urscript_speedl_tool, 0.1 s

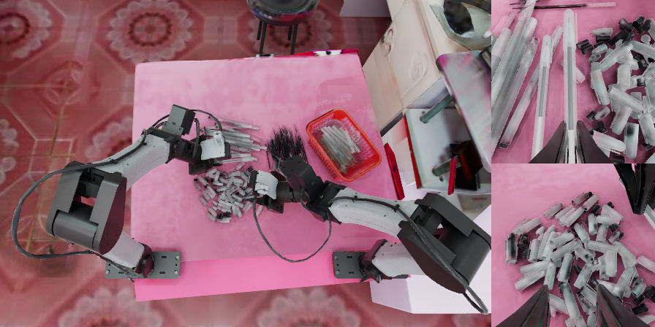R 26 800 189, -80 59 10, 13 0 99, 37. L -72 814 288, 62 79 4, 9 -2 -100, 9. Camera 862, 1 94 33, 100 -1 0

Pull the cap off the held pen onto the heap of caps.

speedl(in_tool([0.000, 0.000, 0.000, 0.00, 0.00, 0.00]), a=5) # right
rq_move(161) # right
speedl(in_tool([-0.058, 0.097, -0.046, -0.14, -0.06, 0.23]), a=5) # left
rq_move(255) # left
